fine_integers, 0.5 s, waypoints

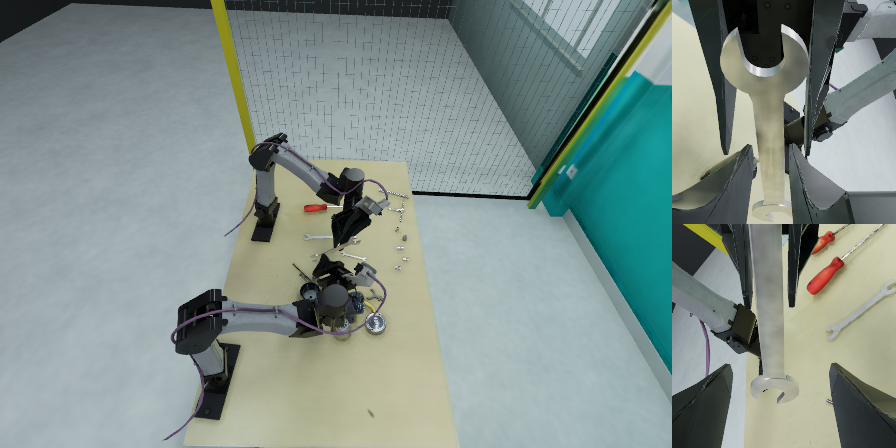R 313 -24 260, 1 100 -1, 68 -2 -73, 55. L 334 20 286, 0 -100 -1, -68 -1 73, 20. Camera 371 -534 1057, -6 63 -77, 100 10 1
31289,-2419,25979,-15061,-5850,-5936,5532,33415,2006,28565,14961,-5883,5888,2008

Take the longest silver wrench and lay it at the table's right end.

31182,-1520,26099,-15061,-5850,-5926,5498,33458,1979,28778,14921,-5932,5948,0
